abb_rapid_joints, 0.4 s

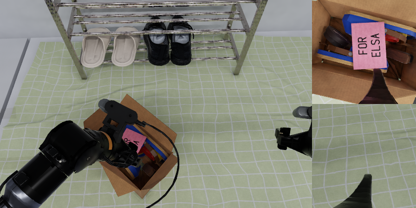R joints -3 54 -43 -4 41 7, 267 -324 210, 65 -9 -76, -13 -99 1, 80. L joints -42 71 -68 5 66 -10, 236 126 230, 36 -21 -91, -53 -85 -1, 50. Camera 6 50 777, 54 -2 -84, -3 -100 0
T_ROB_R: MoveAbsJ [-2.7,53.6,-42.6,-4.2,41.3,7.2], vmax, fine, tool0;
T_ROB_R: g_MoveTo 79.8;
T_ROB_L: MoveAbsJ [-41.6,71.2,-67.7,5.1,65.6,-9.6], vmax, fine, tool0;
T_ROB_L: g_MoveTo 49.6;

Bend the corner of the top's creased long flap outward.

T_ROB_R: g_MoveTo 79.7;
T_ROB_L: MoveAbsJ [-50.3,66.6,-65.9,5.0,69.3,-11.1], vmax, fine, tool0;
T_ROB_L: g_MoveTo 0.0;
